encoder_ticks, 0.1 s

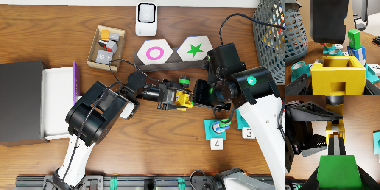R joints 17 79 79 -77 -9 28, 247 -145 228, 18 20 -96, -13 -96 -23, 33. L joints -34 128 53 77 67 12, 278 -126 133, -20 -98 0, -95 19 -26, 51. Camera 26 34 900, 33 -2 -94, 0 -100 2
2237,2944,2950,1167,1949,2366,33,1656,3501,2651,2924,2808,2186,51

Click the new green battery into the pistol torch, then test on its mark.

2246,2945,2937,1176,1950,2372,0,1656,3501,2651,2924,2808,2186,11
